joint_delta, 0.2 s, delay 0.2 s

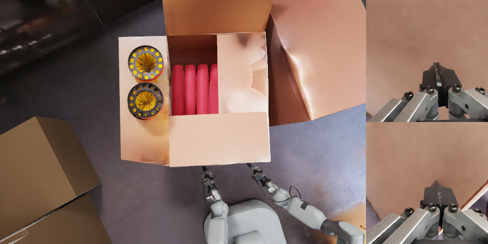R joints -49 60 -40 55 21 27 22, 469 -109 409, 84 39 -38, 51 -79 32, 0. L joints 58 -77 11 -52 -56 -35 -13, 523 175 416, 93 7 -37, 22 -89 40, 0. Camera 723 268 1794, 8 -2 -100, -24 -97 0

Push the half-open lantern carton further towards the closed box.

R512502505492515501479500 L481519487510477525529500
